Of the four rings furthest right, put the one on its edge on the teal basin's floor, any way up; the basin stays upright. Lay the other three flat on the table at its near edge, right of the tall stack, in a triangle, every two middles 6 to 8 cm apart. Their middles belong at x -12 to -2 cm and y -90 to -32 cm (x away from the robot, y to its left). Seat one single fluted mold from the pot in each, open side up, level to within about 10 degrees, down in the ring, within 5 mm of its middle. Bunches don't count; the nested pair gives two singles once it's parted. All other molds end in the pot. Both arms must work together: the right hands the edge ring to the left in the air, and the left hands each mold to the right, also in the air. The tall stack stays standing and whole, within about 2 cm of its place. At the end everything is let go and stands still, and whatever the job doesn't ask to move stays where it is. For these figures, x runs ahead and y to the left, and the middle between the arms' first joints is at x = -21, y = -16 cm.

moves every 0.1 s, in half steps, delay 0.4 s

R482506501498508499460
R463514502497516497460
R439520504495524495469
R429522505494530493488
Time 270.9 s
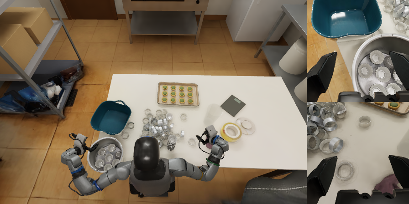C556 R571751359456558569586504551082e566739293 L404733339537559572590497456082e413722275

R431522504492528494500
R436524501492528494500
R444524500492526494500
R449524497493522496500
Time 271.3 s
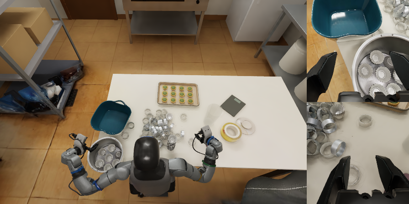C556 R564753359464559572591504542038e564743293 L404733339537559572590497456082e413722275

R458520497491518496500
R458512497491512498500e520476497
R453504494493508504500e518478499
R455500494496506507500
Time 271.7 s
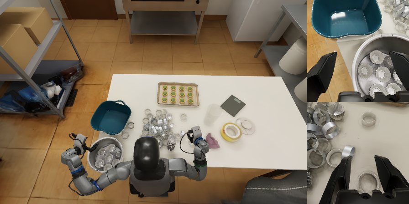C556 R553757360479562575597502526037e560749296 L404733339537559572590497456082e413722275

R464502497498506507500
R473506499497506505500
R475508500497506505500e517476485
R475508500499504502500e519472485
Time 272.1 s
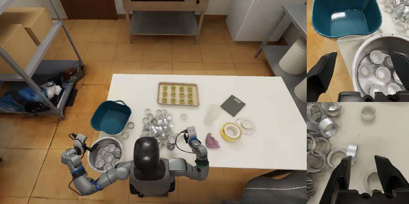C556 R549759360489566575599498517037e561747295 L404733339537559572590497456082e413722275

R480504503
R485500504
R492500502
R494500500
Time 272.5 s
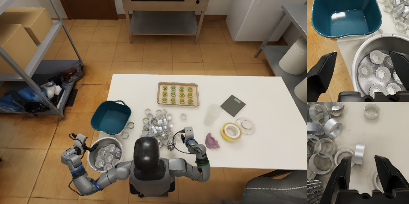C556 R545760360492567574599499512037e563744294 L404733339537559572590497456082e413722275

R494500500
R496498501
R498500501
hold
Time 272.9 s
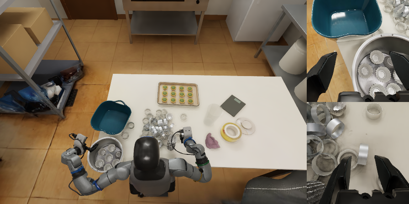C556 R544761360492567574599499512037e564742293 L404733339537559572590497456082e413722275

hold
R500514506
R501530512500502500500
R504542515
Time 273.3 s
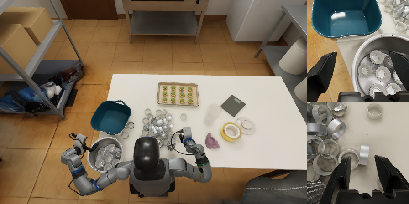C556 R543761360491567574599500512037e564743293 L404733339537559572590497456082e413722275

R507546512
R506532509e495506497
R505516503e503496497
R502504501
hold
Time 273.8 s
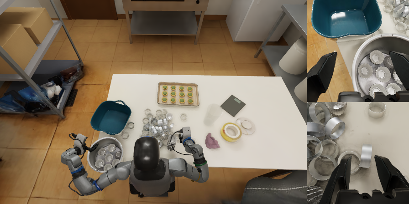C556 R543765362491566575599501511037e562746294 L404733339537559572590497456082e413722275

hold
R502502499498500501472
R502502499498500501472
R500500500500500500485
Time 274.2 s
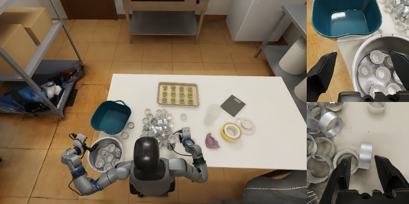C556 R543768363491566574599500511037e561747293 L404733339537559572590497456082e413722275

R500500500500500500491
R500500500500500500491
R498500499500500500491
R498484499
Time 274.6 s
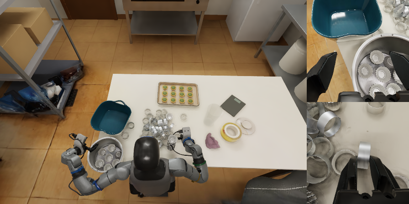C556 R544768363492567574599500511018e561747293 L404733339537559572590497456082e413722275

R498470501
R498458501
R500456500
R499472498
R500486500
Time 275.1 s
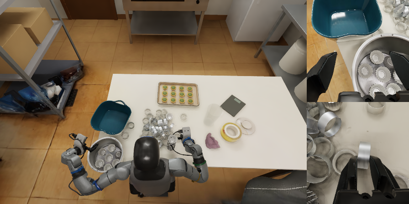C556 R543768363492567574599500511018e561747293 L404733339537559572590497456082e413722275

R502496501
R503496503
R503496503
R503498503
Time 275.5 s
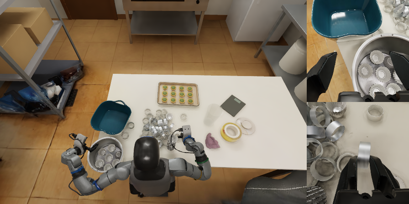C556 R543761363491567573599499512018e564742296 L404733339537559572590497456082e413722275

hold
Re505492497
Re505492497
hold
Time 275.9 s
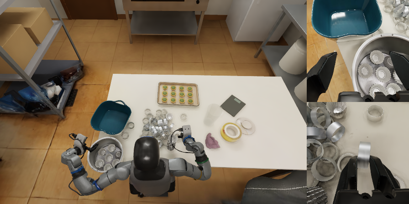C556 R543761363491567574599500512018e565742296 L404733339537559572590497456082e413722275

hold
hold
hold
hold
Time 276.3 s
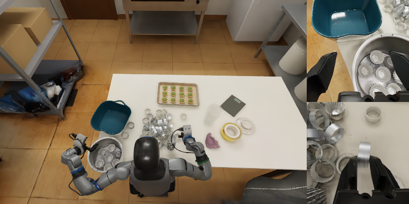C556 R544761363492567574599500510017e565742296 L404733339537559572590497456082e413722275

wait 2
R493492506502496508490 L514496515502498493460
R485484514504492515490 L531492529507498486460
R480474526506490521490 L552488546508498477460
R477470531505490526490 L562488554509500473471
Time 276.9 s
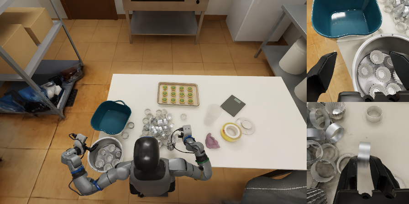C556 R543761363492567574599500511017e565742296 L404733339537559572590497456082e412723275

R475470530505490528490 L564488553507500471484
R468470529504488530490e504488524 L564492553507498471494
R463468531504486530490e503488526 L566492553505498472500
R461466533504488530490 L568494552505500472500e495516535
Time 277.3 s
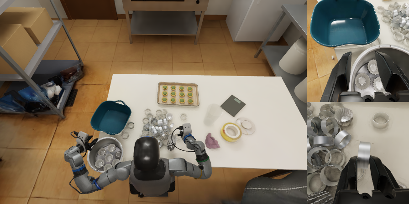C556 R540758367482563575598509516017e565741298 L409731345539552576591492459030e412725278

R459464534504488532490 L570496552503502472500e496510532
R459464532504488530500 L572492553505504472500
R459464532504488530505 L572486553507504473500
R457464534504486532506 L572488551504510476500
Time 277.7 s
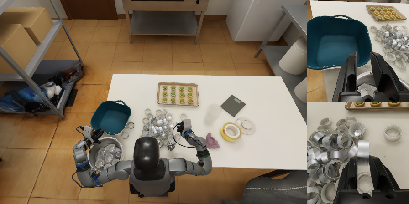C556 R535752372467556575594524524011e566740303 L418728355544538581590481460020e410729285

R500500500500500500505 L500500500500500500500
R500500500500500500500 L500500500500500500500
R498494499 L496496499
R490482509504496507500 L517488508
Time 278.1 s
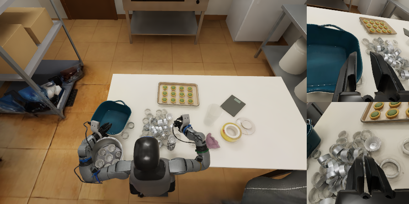C556 R527745378452546574586539532004e564740309 L430726365549527583586469459020e410731290

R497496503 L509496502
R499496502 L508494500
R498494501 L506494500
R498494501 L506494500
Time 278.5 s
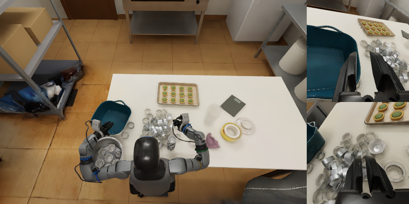C556 R526745379450546574585540533006e564740311 L430726366549527583585467460020e410731291

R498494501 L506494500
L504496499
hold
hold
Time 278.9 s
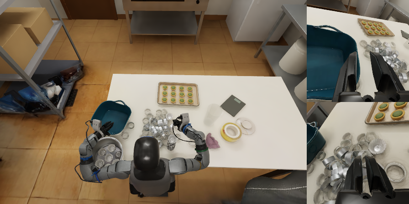C556 R526745379449545573585541533006e564740311 L431726366550527583585467459020e410731291

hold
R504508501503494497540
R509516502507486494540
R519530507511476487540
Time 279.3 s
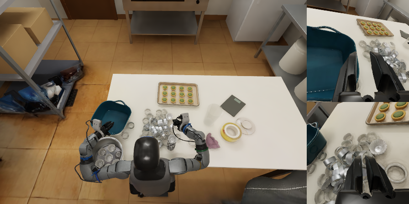C556 R526744379449545573585541534006e564740311 L431726366550526582585467458020e410731292

R525542508514468484523
R529550509515464479510
R529550509517462479500
R527548507517458479500
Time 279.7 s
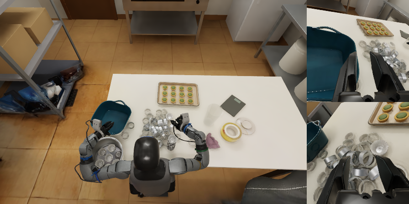C556 R526745379444543571582540541046e564740311 L431725366550526582585468458020e410731292

R526550505518458481500
R526550505520458480500
R524548504518460481500
R516538500510472485500
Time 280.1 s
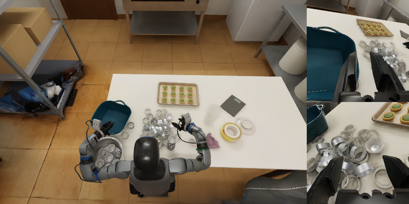C556 R530752380434542562574528561062e565738310 L431725366550526582585468458020e410731292

R514532498507476488500
R512526497508478490500
R512524499508480490500
R512524497506482490500
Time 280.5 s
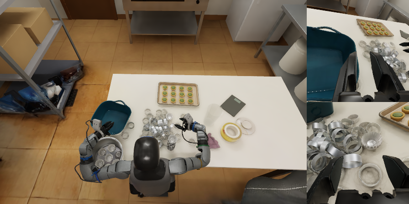C556 R535759382425542550560514579062e564737314 L431725366550526582585468458020e410731292

R508520498506486490500
R508518498506486492500
R505518497504484493500
R506518498504484493500
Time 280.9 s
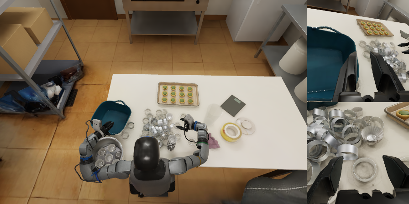C556 R537763382421544543551507586062e562738318 L431725366550526582585468458020e410731292

R505516497502488493500
R505512495500494494500
R500506494
R497502495
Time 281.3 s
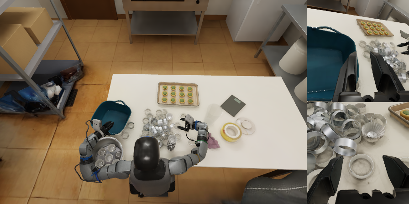C556 R538766383419545538544502590062e560738322 L431725366550526582585468458020e410731292

R497502497
hold
hold
hold
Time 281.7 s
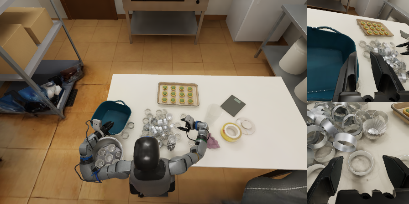C556 R538767382419546536542501591062e559738324 L431725366550526582585468458020e410731292

hold
hold
R496514501
R490532503
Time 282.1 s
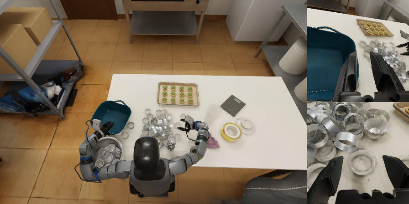C556 R538768382419547535541501591062e559738324 L431725366550526582585468458020e410731292

R489546505
R490550503
R496536501
R501520496
R501510496
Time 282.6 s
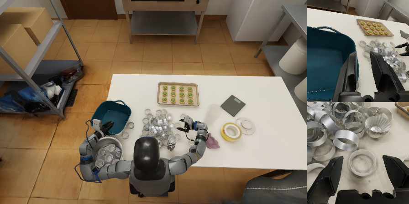C556 R537770382419547535540501592062e557738325 L431725366550526582585468458020e410731292

R497506497
R497504497
R497504497498498501475
R498502499498498501475
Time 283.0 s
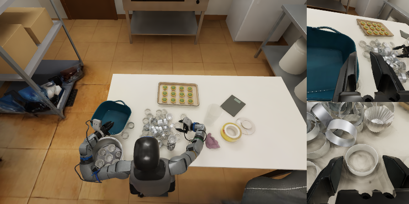C556 R536775383419547536541500591062e554740328 L431725366550526582585468458020e410731292

R499502498498500501486
R499502498500500500490
R499502498500500500490
R502502499498502501490
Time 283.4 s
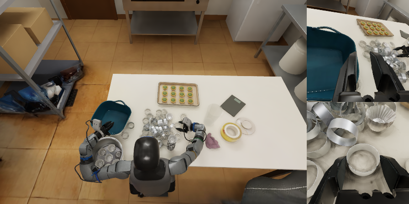C556 R536776383419547536541500591051e554740328 L431725366550526582585468458020e410731292

R506486498
R511472495
R513458494
R510450499
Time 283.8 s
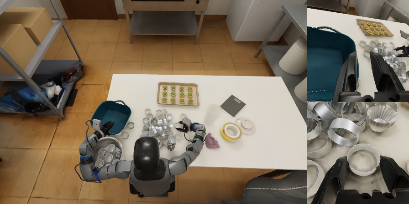C556 R536776383419547535540500592048e554740328 L431725366550526582585468458020e410731292

R505462503
R501480502
R499490502
R501490504
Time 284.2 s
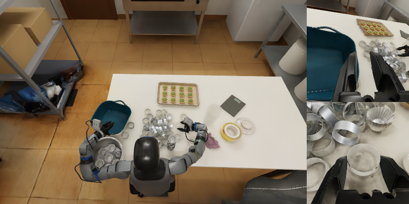C556 R538772381420549535541502591048e557739325 L431725366550526582585468458020e410731292

R503490503
R503490503
R501492502
R501496502
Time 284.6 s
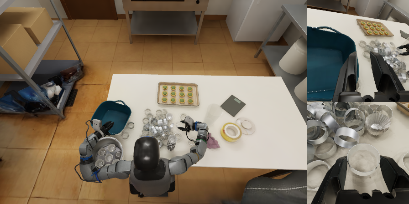C556 R539769381420548535541502591048e559738324 L431725366550526582585468458020e410731292

hold
hold
hold
hold
R486484510501498498490 L502502499500504506500
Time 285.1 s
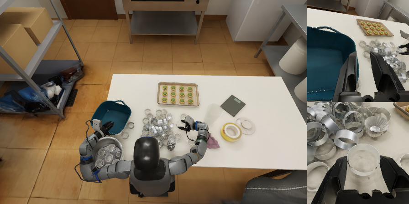C556 R539768382419547536541501591048e559738324 L431725366550526582585468458020e410731292

R474466519500498494490 L502502501499508511500
R455454525501496489490 L503502503498506507500
R446452523501498487490 L503502503
R438452523500498485490 L503502503499498496500
R459468515499498490490 L503500503
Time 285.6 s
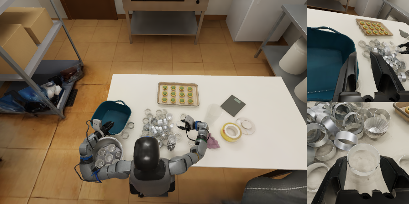C556 R538767383419547535540500591048e559737324 L432725366552527581585469457020e410730292

R453474509501500489490 L520496511501502489500
R446476506502502485490 L532492520502506483500
R436470507504500482490 L537490523501506481500
R443474503506500482490 L548490531500514484500e500494537
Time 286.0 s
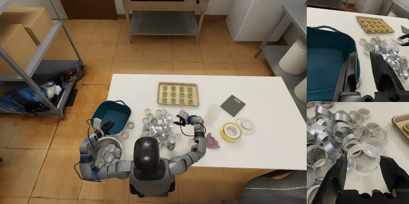C556 R529758387422553534538496592048e560734325 L432726366551529581585471456020e409729293

R452480498506502482490 L560488538498522484500e501482549
R453482496507500481490 L565492543494526485500
R458482497507502481490 L568512538488524493500
R461486494509502481490 L571524533485522500500
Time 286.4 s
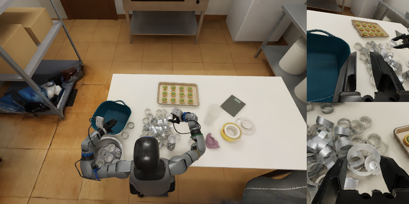C556 R519753389427558535537491592048e559731328 L437724370556524579581465453020e409728296

R465488493510502483490 L570534529485520504500e516510568
R472490495508502485490 L570546523483516513500e524524572
R476490496508502485490 L569558517481512524500
R479490497508502485490 L570552512485510531500
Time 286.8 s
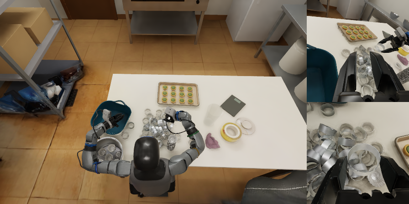C556 R511749388433564537535483592048e557729331 L449720377569520570571462441020e410724305

R487494499508502490490 L547536506489508522500
R490496501506502492490 L551536505491510521500
R490494501506502492490 L560534509491510521500e540510558
R488492501508502492490 L574536513492514525500e554508568
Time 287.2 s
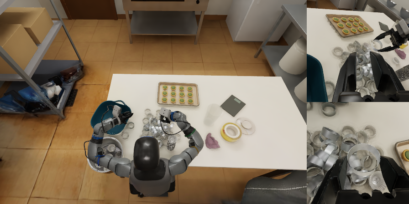C556 R505747386438568540533476591048e556727333 L462725381573530561568463437020e414725317

R494494502507504494490 L546526508493508519500
R495494503505504495490 L540526510495506520500
R495492503505502495490 L548524508495508520500
R493492504505502495490 L556522508495512520500
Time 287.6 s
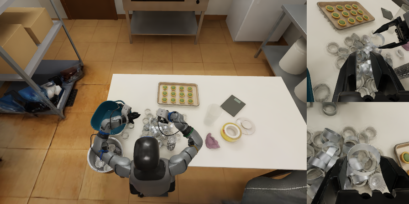C556 R503746385442570541531472591048e555726334 L473731382573542554568468434020e419726326

R497494503505502497490 L543522507494508518500
R497494505505502497490 L535518507495506514500
R500494506506502498490 L530512504499506511500
R500496508 L526506503501506510500
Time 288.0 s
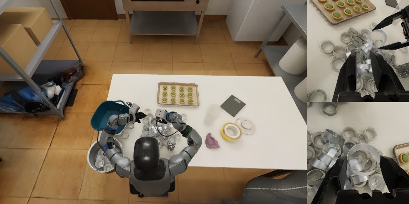C556 R501746384444571543531470590048e554725335 L482735384570553548568473432020e426726334

R500496506 L523504502500506508500
R502496506 L521500503500504506500
R501498504 L519500501502504506500
R501498504 L519498501502504506500
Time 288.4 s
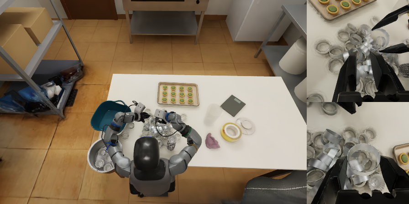C556 R501745384445571543530469590048e553725336 L487739385567560544568476430020e431724338

L519498501503504505500
L519496501501504504500
L515496500
L512492499
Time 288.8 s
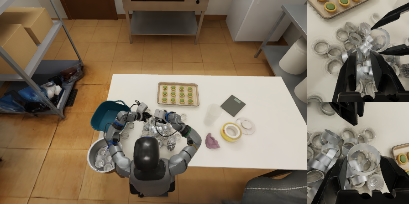C556 R501745385445571545531467589048e553725336 L489740386565563543568477430020e434723339

L510492497504504501500
L512492497504504501500
L512490497504504501500
L512490497
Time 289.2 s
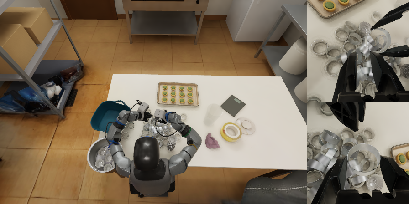C556 R501745385445571545531467589048e553725336 L491741386564564542568478430020e436723340

L508492498
L504496499
L504498499
hold
hold
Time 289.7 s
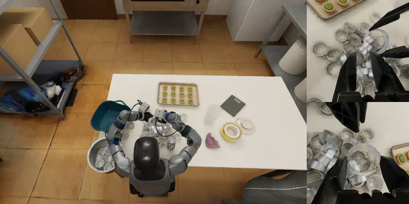C556 R501745385445571545531467589048e553725336 L491741386564564542567479429020e436723340

hold
hold
L507506504
L512512507
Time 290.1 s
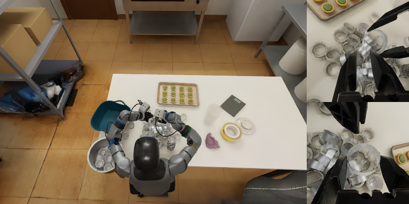C556 R501745385445571545531467589048e553725336 L492740386565564542567479428020e436722341

L518516512
L516520514
L514520513
L509516512
L507514511
L504510507
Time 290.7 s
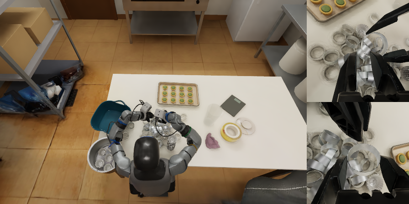C556 R501745385445571545531467589048e553725336 L495742387565564542566480428020e438723341

L503510505
L505508505
L508510506
L506512507
